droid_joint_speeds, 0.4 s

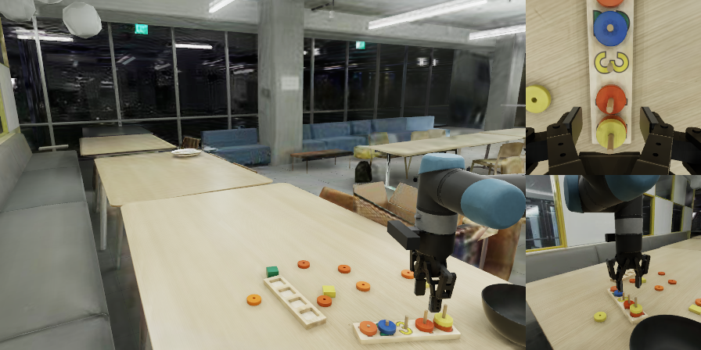R joints -215 -89 129 -129 -90 -84, 410 -128 87, 0 0 -100, 75 -66 0, 52. Camera 188 569 509, 70 -68 -23, -70 -71 -1

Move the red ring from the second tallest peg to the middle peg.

[0.00, 0.11, 0.05, -0.16, 0.00, 0.00, 0.39]
